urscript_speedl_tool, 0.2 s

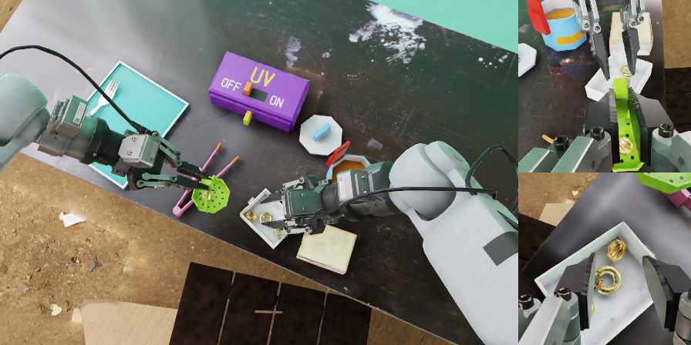R 13 819 176, -69 73 3, -11 -14 98, 36. L -85 741 206, 82 53 -19, -22 -2 -98, 9. Camera 863, 0 96 29, 100 0 0

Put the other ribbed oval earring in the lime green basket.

speedl(in_tool([-0.013, -0.001, 0.008, 0.05, -0.02, -0.08]), a=5) # right
rq_move(163) # right
speedl(in_tool([0.000, 0.000, 0.000, 0.00, 0.00, 0.00]), a=5) # left
rq_move(255) # left
